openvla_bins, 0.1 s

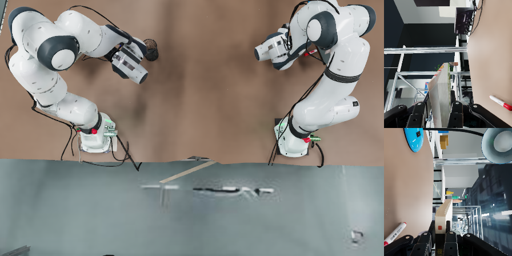R 669 -510 1296, 93 -35 12, 3 -24 -97, 17. L -505 -451 1193, -78 -61 14, 0 23 97, 29. Camera 1268, 0 -23 -97

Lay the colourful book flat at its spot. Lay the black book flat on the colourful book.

128 128 128 128 128 128 1 149 132 127 128 130 137 0
